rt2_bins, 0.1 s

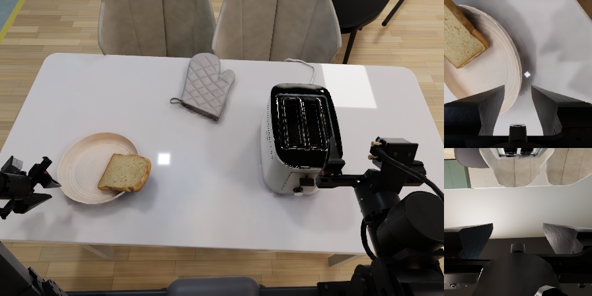R 246 -256 356, 99 -2 -11, 2 100 4, 84. L 294 409 78, 28 -31 -91, -61 67 -42, 37. Camera -7 4 791, 50 -4 -86, -5 -100 2

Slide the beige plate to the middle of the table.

0 128 128 128 128 128 128 0 128 128 128 128 128 128 146
